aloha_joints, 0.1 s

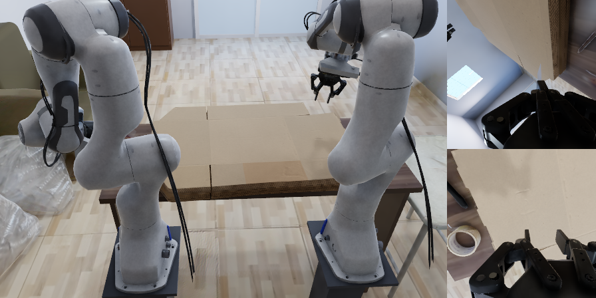R joints 28 7 -37 -123 14 127 -2, 542 -350 208, -1 13 -99, 28 95 13, 46. L joints 18 6 29 -149 -75 105 101, 410 425 169, 60 -70 -39, 27 64 -72, 1. Camera -691 105 895, 80 -4 -60, -5 -100 0
[0.322, 0.102, 0.503, -2.601, -1.315, 1.824, 1.762, 0.01, 0.495, 0.125, -0.639, -2.153, 0.239, 2.212, -0.033, 0.52]

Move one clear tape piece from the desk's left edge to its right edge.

[0.197, 0.046, 0.383, -2.618, -1.307, 1.913, 1.930, 0.00, 0.514, 0.178, -0.619, -2.071, 0.342, 2.039, 0.273, 0.52]
